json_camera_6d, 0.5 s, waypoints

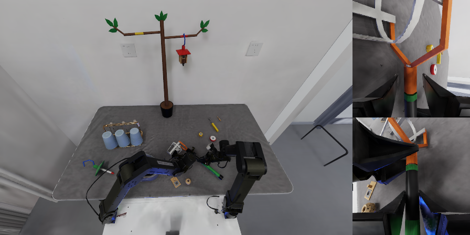R 151 277 900, -83 29 49, 48 -10 87, 20. L 96 236 922, 34 -20 92, 45 -83 -35, 40. Camera 880, 1 -68 -73
{"right": {"position": [0.151, 0.277, 0.900], "rotation": [-0.299, -0.953, 0.055, 0.478, -0.100, 0.873], "gripper": 0.020}, "left": {"position": [0.096, 0.236, 0.922], "rotation": [-0.830, -0.526, 0.188, 0.445, -0.826, -0.345], "gripper": 0.040}}

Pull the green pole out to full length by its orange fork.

{"right": {"position": [0.151, 0.276, 0.902], "rotation": [-0.299, -0.953, 0.053, 0.489, -0.106, 0.866], "gripper": 0.000}, "left": {"position": [0.102, 0.235, 0.928], "rotation": [-0.823, -0.530, 0.205, 0.441, -0.823, -0.358], "gripper": 0.000}}
